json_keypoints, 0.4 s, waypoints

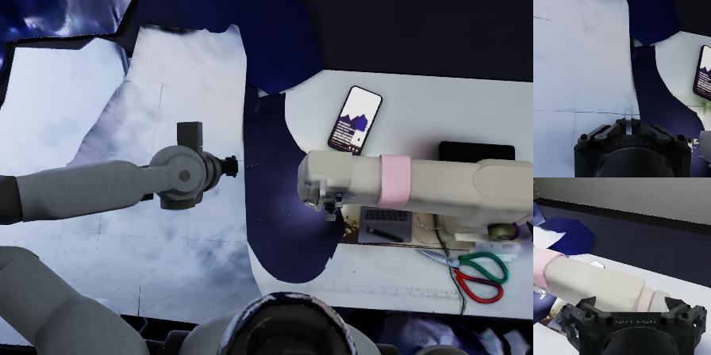R 300 -457 309, 73 33 -60, 40 -92 -1, 102. L 414 118 98, 36 -24 -90, 1 -97 26, 9. Camera 18 19 1421, 27 2 -96, 7 -100 0
{"right": {"points": [211.9, -495.8, 380.8, 275.9, -400.8, 310.1, 324.1, -512.7, 308.4]}, "left": {"points": [370.2, 146.4, 205.6, 414.0, 103.8, 101.3, 413.8, 131.8, 93.8]}}

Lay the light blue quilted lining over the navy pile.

{"left": {"points": [393.7, 64.5, 177.9, 436.5, 20.0, 74.5, 436.8, 39.0, 68.4]}}
